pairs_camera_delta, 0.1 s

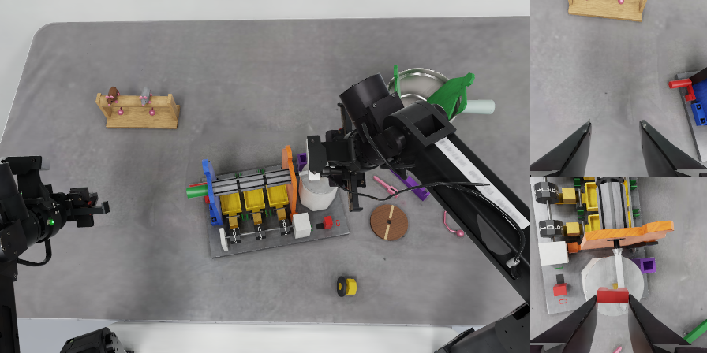R 111 -16 741, -32 20 93, -5 -98 19, 21. L -306 38 709, 13 -21 97, 99 -6 -14, 33. Camera 866, -3 -41 -91

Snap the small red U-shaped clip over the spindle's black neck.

R: position x=-18 y=+0 z=+5 rotation rx=+0.2 ry=-2.2 rz=-3.7 grip=-21 | L: position x=+0 y=+0 z=+0 rotation rx=+0.0 ry=-0.1 rz=+0.0 grip=+1
